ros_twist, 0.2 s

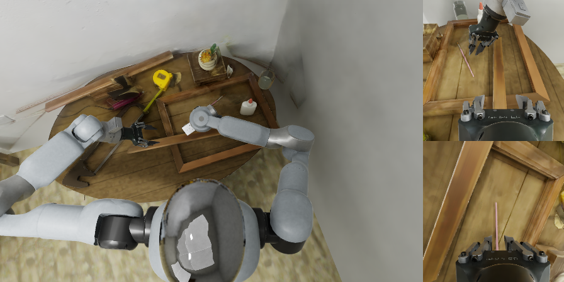R 505 35 69, 46 6 -89, 70 59 40, 23. L 364 221 160, 18 -67 -72, -97 -26 0, 61. Camera 17 -10 1224, 29 0 -96, 1 -100 1

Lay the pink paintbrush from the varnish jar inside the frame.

right_twist: {linear: {x: -0.096, y: -0.128, z: 0.147}, angular: {x: 0.61, y: -0.09, z: -0.21}}
right_gripper: {position: 0.024}
left_twist: {linear: {x: 0.000, y: 0.000, z: 0.000}, angular: {x: 0.00, y: 0.00, z: 0.00}}
left_gripper: {position: 0.062}
